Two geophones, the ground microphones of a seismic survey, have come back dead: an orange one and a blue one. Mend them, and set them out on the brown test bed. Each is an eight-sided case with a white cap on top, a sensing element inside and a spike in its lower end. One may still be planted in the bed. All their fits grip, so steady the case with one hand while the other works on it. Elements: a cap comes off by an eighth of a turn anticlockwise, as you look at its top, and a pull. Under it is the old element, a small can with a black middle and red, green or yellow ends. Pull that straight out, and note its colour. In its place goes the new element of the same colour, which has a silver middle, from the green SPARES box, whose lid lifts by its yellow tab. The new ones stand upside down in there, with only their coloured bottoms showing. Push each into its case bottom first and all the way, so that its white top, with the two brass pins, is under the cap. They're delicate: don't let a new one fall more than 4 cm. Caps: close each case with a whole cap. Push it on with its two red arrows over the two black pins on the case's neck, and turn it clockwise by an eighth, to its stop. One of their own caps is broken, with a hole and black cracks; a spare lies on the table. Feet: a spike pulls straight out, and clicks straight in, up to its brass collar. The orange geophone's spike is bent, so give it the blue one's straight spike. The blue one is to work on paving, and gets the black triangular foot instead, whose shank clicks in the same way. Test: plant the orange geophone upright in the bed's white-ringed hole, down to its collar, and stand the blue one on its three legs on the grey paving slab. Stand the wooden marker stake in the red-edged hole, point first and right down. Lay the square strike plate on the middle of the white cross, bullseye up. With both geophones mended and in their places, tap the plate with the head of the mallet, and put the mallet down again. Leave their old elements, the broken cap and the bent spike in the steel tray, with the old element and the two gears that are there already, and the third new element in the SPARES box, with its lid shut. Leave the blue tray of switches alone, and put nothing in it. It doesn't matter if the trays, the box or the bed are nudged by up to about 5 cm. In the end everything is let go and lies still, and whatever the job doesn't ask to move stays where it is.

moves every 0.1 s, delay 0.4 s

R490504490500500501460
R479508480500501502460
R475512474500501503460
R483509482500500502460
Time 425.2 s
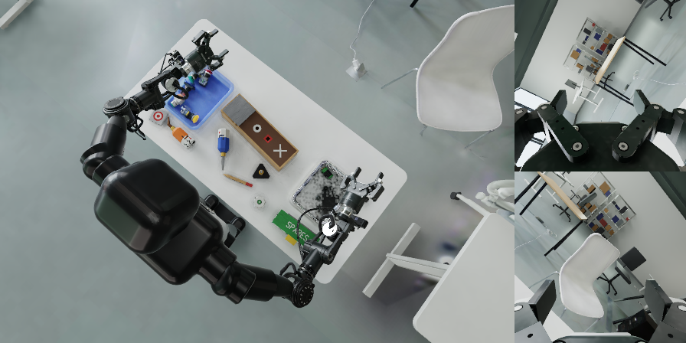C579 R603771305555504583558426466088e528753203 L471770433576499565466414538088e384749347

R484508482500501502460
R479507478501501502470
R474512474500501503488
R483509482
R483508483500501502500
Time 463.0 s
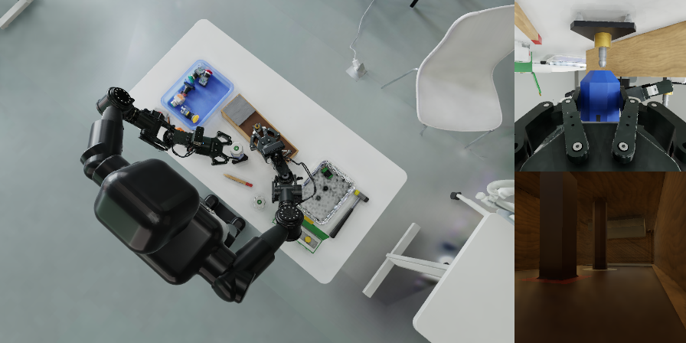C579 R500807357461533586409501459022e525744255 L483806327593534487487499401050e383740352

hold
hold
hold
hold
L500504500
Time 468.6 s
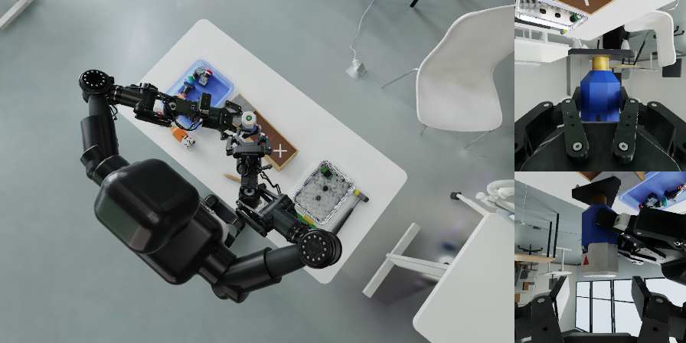C579 R494742334499550586400500499065e535682242 L496762341593535492491499400050e378721358

R500502510
R500504509
R499504507500499499500
R499505507e487489508
R500504507e485486508
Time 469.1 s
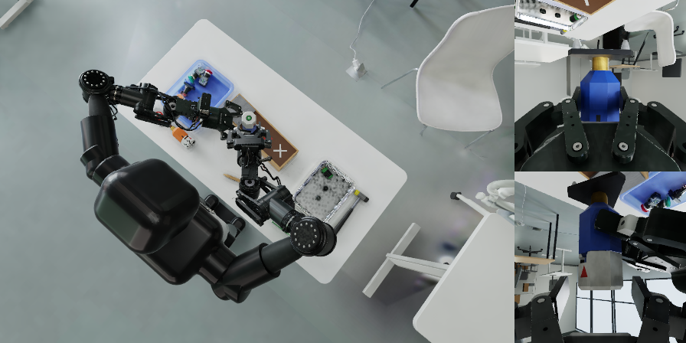C579 R494746340499551586400499499065e531680248 L496762341593535492491499400050e378721358

R500501508
R499502506
R499502503
Re495495502
Re495495501
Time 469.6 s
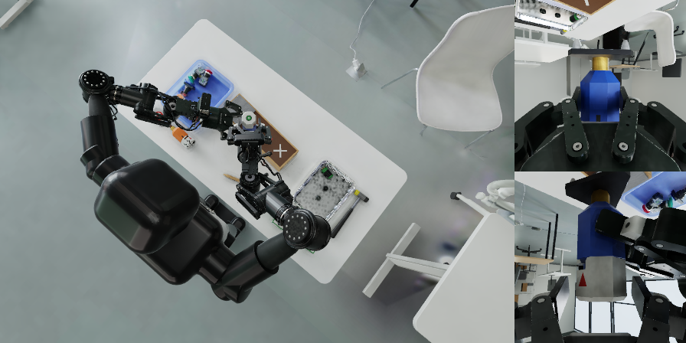C579 R494748343499551586400500498065e528678251 L496762341593535492491499400050e378721358

R500498501
R500499501500500500460
R500499501500500500460
R500499500501500500460
R500500500500500500460
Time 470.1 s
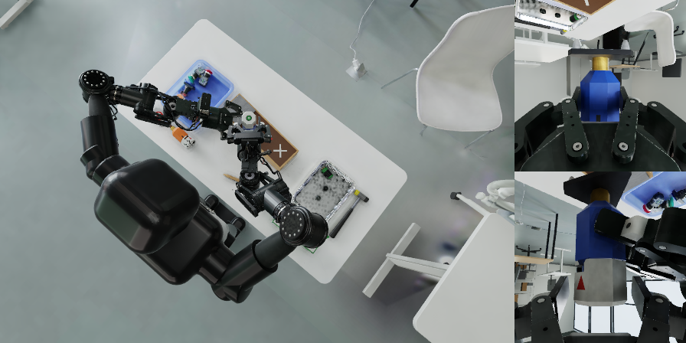C579 R494748344499551586400500498065e526677252 L496762341593535492491499400050e378721358

R500500500500500500460
R500500500500500500460
R499500500500492500490
R499500500500484500490
R500499500500482501490
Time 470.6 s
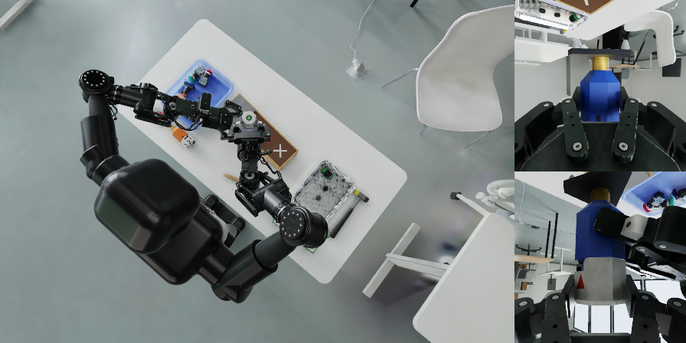C579 R494748344499551586400500498049e527677251 L496762341594534492491499400050e378721358

R500499499500483501490
R500499499501483501490
R500499500501483501490
R500500500500483501490
R500500500500483500490
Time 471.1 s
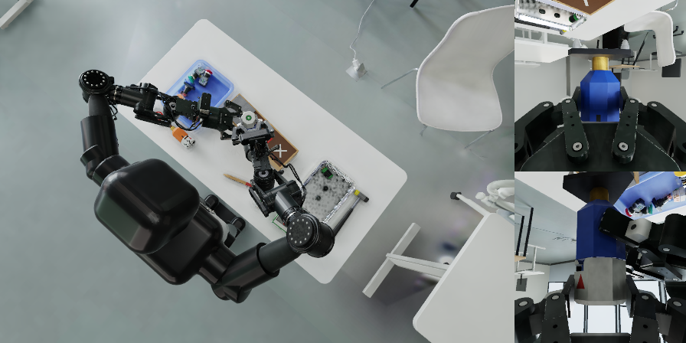C579 R493748344478551583404501474049e531679247 L496762341593535492491499400050e378721358

R500500500500482500490
R500500500500482500490
R500500500500483500490
R499501500500483500490
R499495501500490500490e502513507
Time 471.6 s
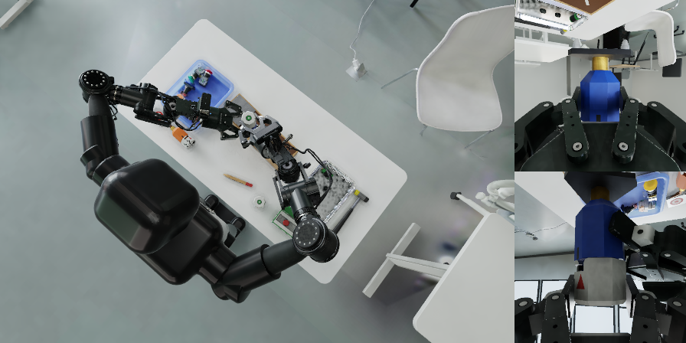C579 R492748344452550572417501444049e534683246 L496762341594534491491499400050e378721358

R500489502e504506498
R500476501
R501467501
R501477501
R502492500
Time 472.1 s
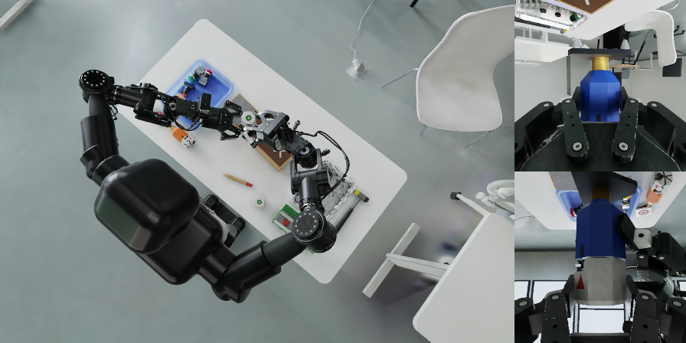C579 R492747344438551559431500427049e534688249 L496762341594534492491499400050e378721358

R502501499
hold
Re498496500
Re498495501
Re497494501
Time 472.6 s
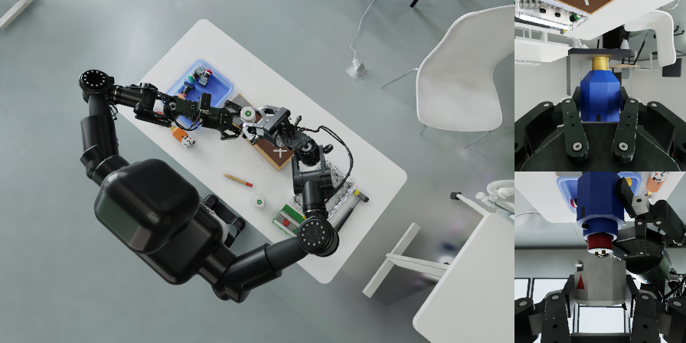C579 R492738344438551559431501427049e537690246 L496762341594534492491499400050e378721358

Re497494501
Re497494501
R492497488502498498490
R484494475503496496490
R481492470504496495490
R482492470504496495490
R481492469504496495490
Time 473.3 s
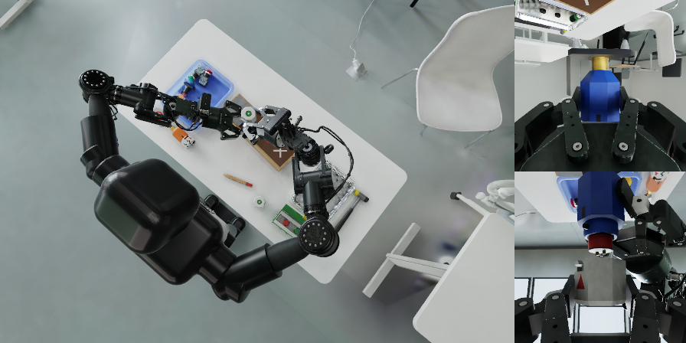C579 R491738342438551559432502427049e538690244 L496762341593534492491499400050e378721358

R482492471505496494490
R481499471504496495490e504499479
R480505471503496496490e505503482
R481509473502496496490
R484518481502497497490
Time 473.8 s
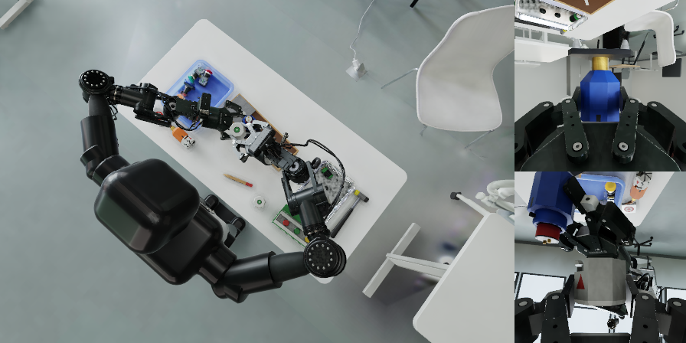C579 R481735327438553558438513423049e540685233 L496762341593534492491499400050e378721358

R486528487501498499490
R488532488499498500490
R489534493498498501490
R492536498498499502490
R493537499497499502490
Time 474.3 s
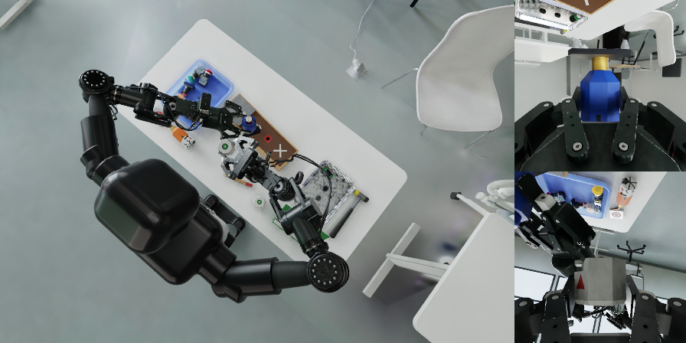C579 R473742316439554558443521420049e541687228 L496762341593534492491499400050e378721358

R494537501497499502490
R495537504498500503490
R496537504498500503490e502529515
R496537504497500503490
R495536505497500503490
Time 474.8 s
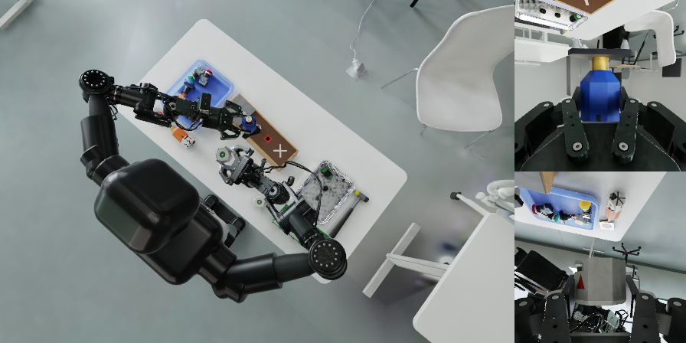C579 R470759315436554555445517419049e543696235 L496762341593534492491499400050e378721358

R496536504497500502490
R496536504497500502490
R496537505498500503490
R495536505498500503490
R495537504497500503490
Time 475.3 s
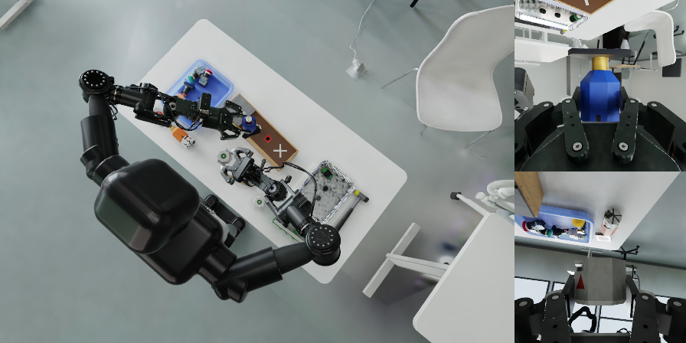C579 R469778318434553553444512418049e542709242 L496762341593534492491499400050e378721358

R495537504497500503490
R495537504497500502490
R495536504498500502490
R494536504498500503490
R495534503498500503490
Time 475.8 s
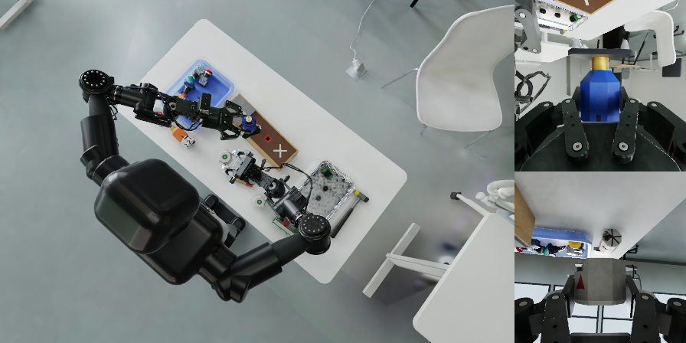C579 R468796321432552552442506419049e539722248 L496762341593535492491499400050e378721358

R495522502
R496517501
R497517500
R497517499
R497514499
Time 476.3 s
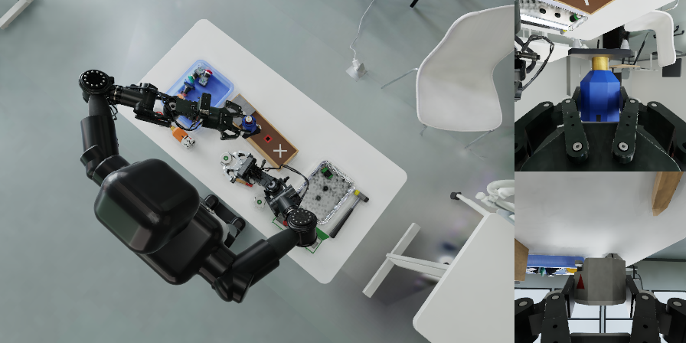C579 R467811323431551551442502419049e533734252 L496762341593535492491499400050e378721358

R497511500499499500490
R497509500
R497508500e495510498
R497508499e495511497
R498507500
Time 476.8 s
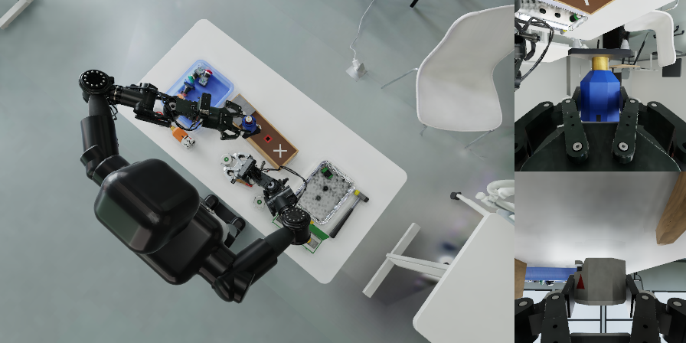C579 R467819324430551550442501419049e529740253 L496762341593535492491499400050e378721358

R498506501
R498503501
R497500500
R498500500
hold
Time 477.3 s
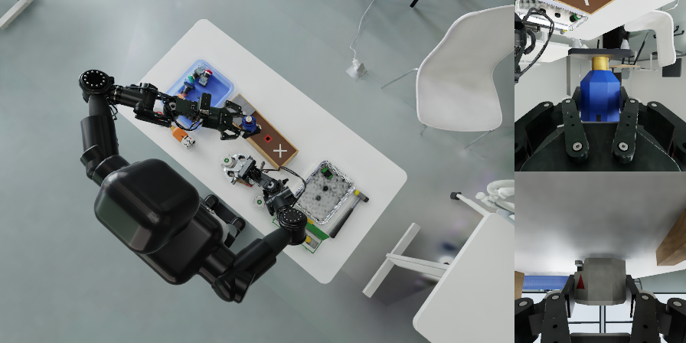C579 R467823324430552550442501418049e527743252 L496762341593535492491499400050e378721358

hold
hold
R499500500500500501518
R499500500500500501518
R499500500500500500515
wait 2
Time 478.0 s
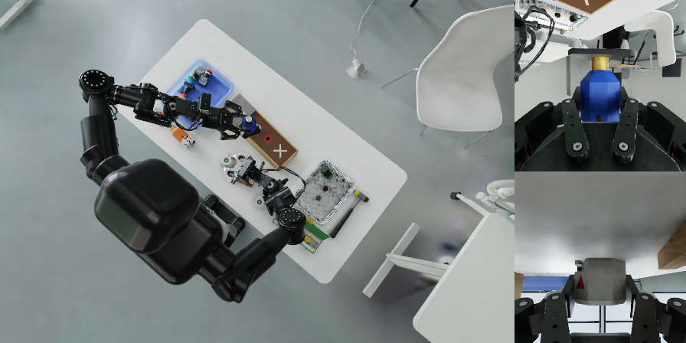C579 R466823324430551550442501418050e527744252 L496762341593535492491499400050e378721358

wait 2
R502478499500501500500
R503455498500502500500
R512444497500506501500
R518445494499510501500
R522448492498512500500
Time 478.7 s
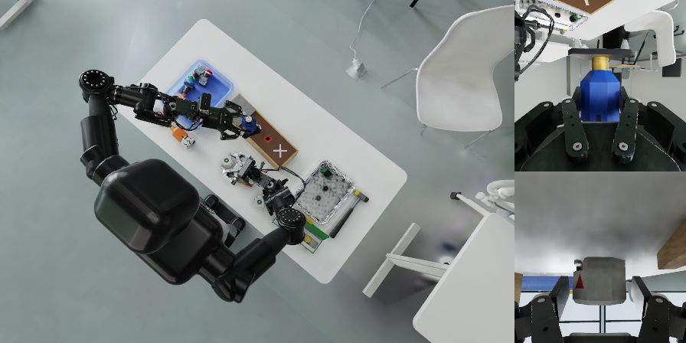C579 R466820323430551550442500418065e529741251 L496762341593535492491499400050e378721358

R521447492498512500500
R521447492499512501500
R521447492500512501500
R522447493500511500500
R522446494500510499500
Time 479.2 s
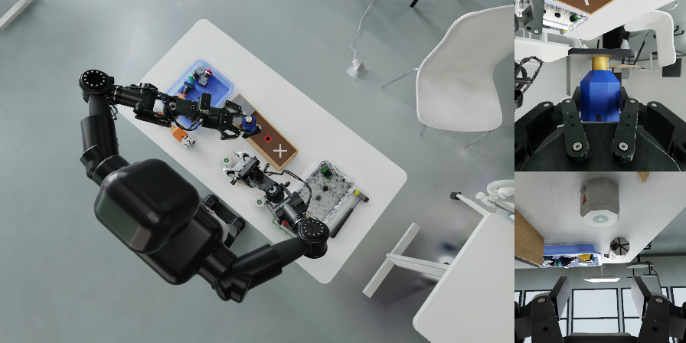C579 R473793320438552559429497429065e541723241 L496762341593535492491499400050e378721358

R523446498502510499500
R523447500504509498500e501477467
R524449507507506496500e499482473
R524450513510503495500
R524456523508504496500
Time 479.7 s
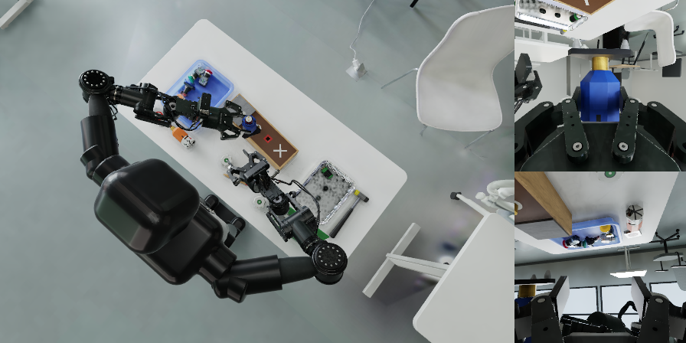C579 R483766317450552570417495444065e546706227 L496762341593535492491499400050e378721358

R525461532506505497500
R514477526501505499500
R505491516498505501500
R500498511497503502500
R501498509497503501500
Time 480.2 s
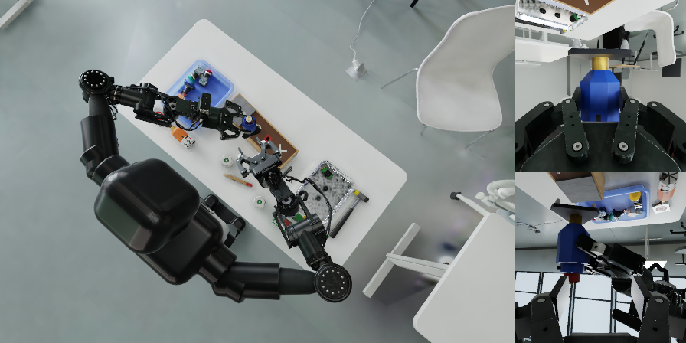C579 R495743326460546579413507452065e545698219 L496762341593535492491499400050e378721358

R501498508498503501500
R501498508498503501500
R502499507497503501500
R501498507498502501500
R500499505
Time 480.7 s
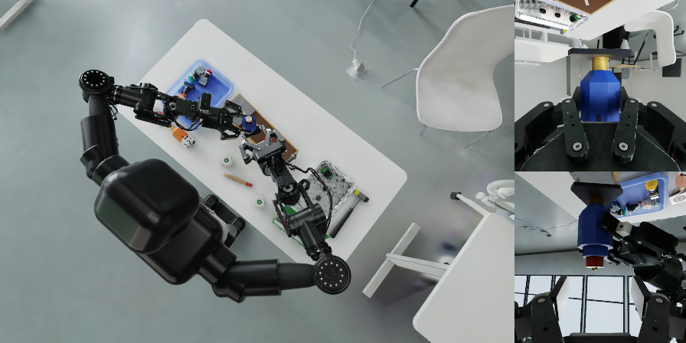C579 R497741332465549580409502458065e545696225 L496762341593535492491499400050e378721358

hold
hold
hold
hold
R497505508500500500477
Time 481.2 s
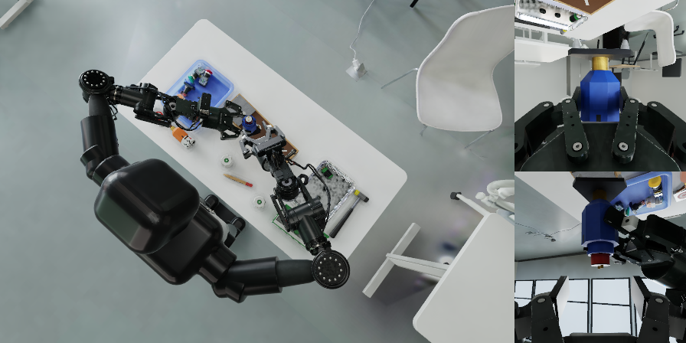C579 R497741334466550579408500460065e544696228 L496762341593535492491499400050e378721358

R494509514500500500477
R492511514500500500485
R495507507
R497506506
R498506507
R497507507
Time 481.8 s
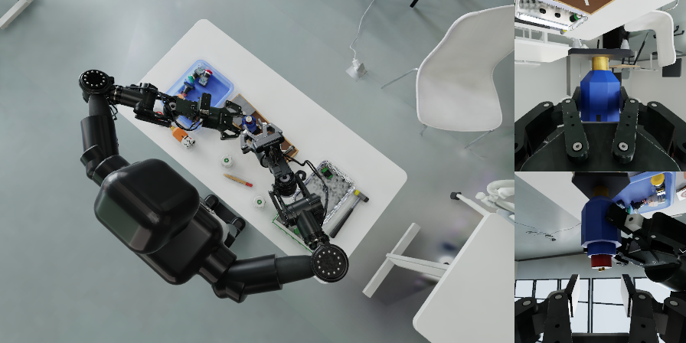C579 R495743339466550580408501461043e544697232 L496762341593535492491499400050e378721358

R497506506
R497506506
R497506505
R497506505
R499504504
